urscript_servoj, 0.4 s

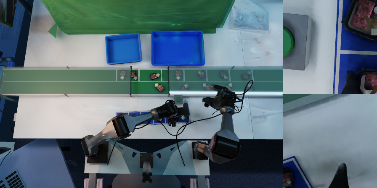R joints -17 83 -49 2 61 -1, 231 -362 94, -2 0 -100, -28 -96 0, 57. L joints -67 128 -100 -4 55 20, 184 -157 32, 2 -21 -98, -99 -10 0, 39. Camera 13 2 1231, 24 3 -97, 2 -100 -2
servoj([-0.2901, 1.4489, -0.8597, 0.0305, 1.0580, -0.0183]) # right
rq_move(109) # right
servoj([-1.1688, 2.2377, -1.7455, -0.0659, 0.9529, 0.3423]) # left
rq_move(156) # left

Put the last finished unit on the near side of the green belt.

rq_move(108) # right
servoj([-1.1724, 2.2584, -1.7363, -0.0525, 0.9369, 0.3508]) # left
rq_move(118) # left
